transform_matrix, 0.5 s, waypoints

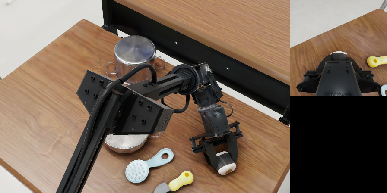R 368 -76 22, -40 -64 -65, -85 53 0, 29. Camera 24 -156 613, 50 37 -78, 60 -80 0
matrix: -0.344 -0.850 -0.399 0.368 -0.555 0.527 -0.643 -0.076 0.757 0.001 -0.653 0.022; gripper: 0.029

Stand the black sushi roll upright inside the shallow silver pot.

matrix: -0.338 -0.852 -0.401 0.367 -0.554 0.524 -0.647 -0.077 0.761 0.004 -0.649 0.049; gripper: 0.021
